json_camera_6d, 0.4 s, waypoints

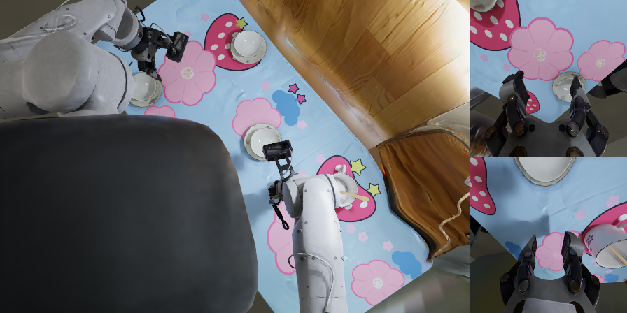R 131 81 943, -10 0 100, 97 -22 10, 51. L -201 -262 976, 36 20 91, -29 95 -10, 81. Camera 1034, 0 -17 -99
{"right": {"position": [0.131, 0.081, 0.943], "rotation": [-0.217, -0.976, -0.021, 0.971, -0.218, 0.097], "gripper": 0.051}, "left": {"position": [-0.201, -0.262, 0.976], "rotation": [0.888, 0.233, -0.397, -0.293, 0.951, -0.097], "gripper": 0.081}}

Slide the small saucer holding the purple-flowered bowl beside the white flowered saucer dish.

{"right": {"position": [0.132, 0.080, 0.942], "rotation": [-0.217, -0.976, -0.023, 0.971, -0.219, 0.093], "gripper": 0.049}, "left": {"position": [-0.317, -0.265, 1.000], "rotation": [0.833, 0.384, -0.398, -0.456, 0.884, -0.100], "gripper": 0.080}}
